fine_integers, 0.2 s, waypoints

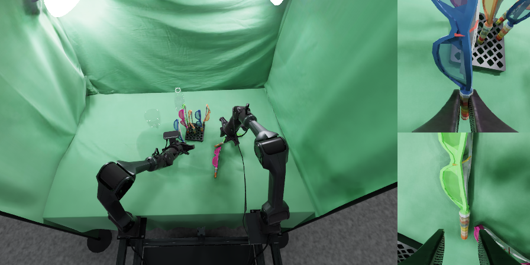R 394 -148 60, -2 25 -97, -90 -42 -9, 28. L 359 63 66, 65 -31 -69, -9 -94 34, 9. Camera -170 -18 1026, 53 0 -85, -2 -100 -2
39391,-14821,6046,-24792,15664,2142,2763,35878,6346,6598,26056,524,9882,938

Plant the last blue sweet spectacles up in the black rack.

39393,-14818,6047,-24779,15658,2168,2834,36647,6253,8333,26027,-218,12895,0
